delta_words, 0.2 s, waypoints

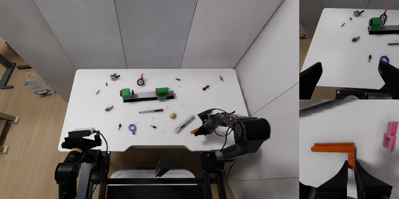R 327 988 289, 1 100 1, 91 -1 42, 10. L -288 767 215, -4 64 77, 100 -2 7, 100. Camera 1012, 0 89 46, 100 0 0

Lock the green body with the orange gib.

R left 8 up 23 away 12 tipnear 1 close 10 L right 0
